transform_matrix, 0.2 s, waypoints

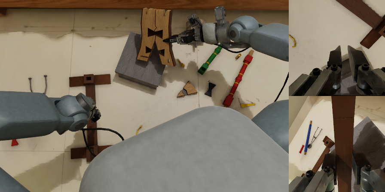R 461 -248 255, 44 75 -49, 38 -65 -65, 20. L 321 119 210, 16 -13 -98, 96 27 12, 11. Camera 93 13 1203, 20 -9 -98, -41 -91 0
right matrix: 0.813 0.379 0.442 0.461 -0.102 -0.654 0.750 -0.248 0.573 -0.655 -0.493 0.255; gripper: 0.020
left matrix: -0.249 0.955 0.159 0.321 0.953 0.271 -0.134 0.119 -0.171 0.118 -0.978 0.210; gripper: 0.011

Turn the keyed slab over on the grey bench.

right matrix: 0.855 0.277 0.438 0.452 -0.219 -0.573 0.790 -0.245 0.470 -0.771 -0.429 0.243; gripper: 0.000
left matrix: -0.249 0.955 0.159 0.321 0.953 0.271 -0.133 0.119 -0.170 0.119 -0.978 0.210; gripper: 0.010
